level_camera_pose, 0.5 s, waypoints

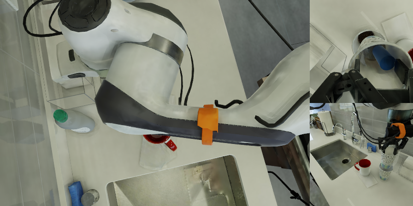R -86 664 176, 0 100 0, 84 0 -54, 55. Camera 889, 0 99 17, 100 0 0
R479666294500600500584500446055

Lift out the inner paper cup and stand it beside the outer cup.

R477664314501600500584500446055
